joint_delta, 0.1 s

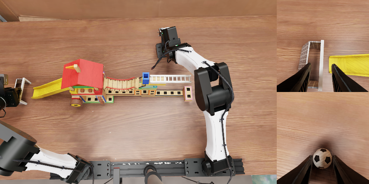R joints 16 136 98 -18 3 5, 567 -100 15, 58 12 -80, 20 -98 0, 33. L joints 56 108 71 -24 37 47, 327 554 101, 71 -3 -70, -2 -100 2, 37. Camera 27 32 872, 34 0 -94, -2 -100 -1

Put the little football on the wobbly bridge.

R500498503501498501467 L500500500500500500501
